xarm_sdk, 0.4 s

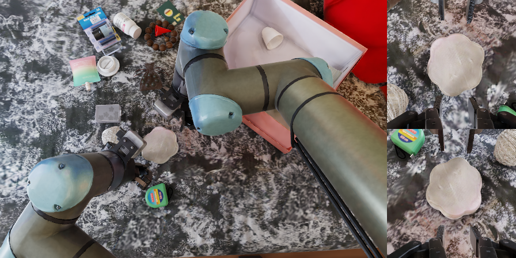R 491 11 47, -21 20 -96, 69 73 0, 37. L 386 111 47, 21 -20 -96, -69 -73 0, 38. Camera 299 -12 702, 25 -3 -97, -4 -100 2
right.set_servo_cartesian([490.5, 11.2, 46.6, 179.8, -16.8, 136.6])
right.set_gripper_position(364)
left.set_servo_cartesian([385.5, 110.7, 47.0, -180.0, -16.9, -43.3])
left.set_gripper_position(370)

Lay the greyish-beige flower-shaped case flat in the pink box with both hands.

right.set_servo_cartesian([488.0, 12.6, 34.7, 179.8, -16.8, 136.6])
right.set_gripper_position(366)
left.set_servo_cartesian([386.4, 108.9, 34.5, -180.0, -16.8, -43.3])
left.set_gripper_position(364)
